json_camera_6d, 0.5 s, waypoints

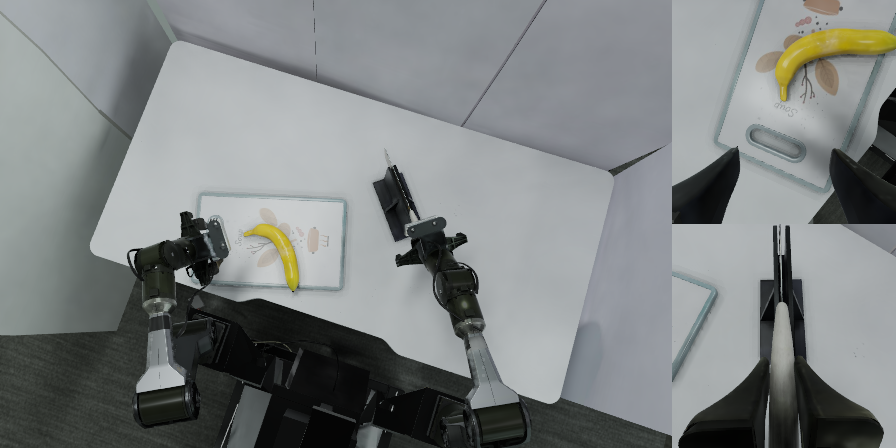R 183 22 1293, -17 -42 89, 94 -34 2, 17. L -268 45 1280, 25 -11 96, 28 96 3, 70. Camera 1437, 0 -16 -99
{"right": {"position": [0.183, 0.022, 1.293], "rotation": [-0.290, -0.842, -0.454, 0.941, -0.336, 0.023], "gripper": 0.017}, "left": {"position": [-0.268, 0.045, 1.280], "rotation": [0.927, -0.264, -0.267, 0.283, 0.959, 0.033], "gripper": 0.070}}

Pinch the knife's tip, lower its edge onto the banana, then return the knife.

{"right": {"position": [0.185, 0.023, 1.310], "rotation": [-0.283, -0.845, -0.453, 0.944, -0.329, 0.024], "gripper": 0.000}, "left": {"position": [-0.268, 0.045, 1.280], "rotation": [0.925, -0.268, -0.268, 0.288, 0.957, 0.038], "gripper": 0.070}}
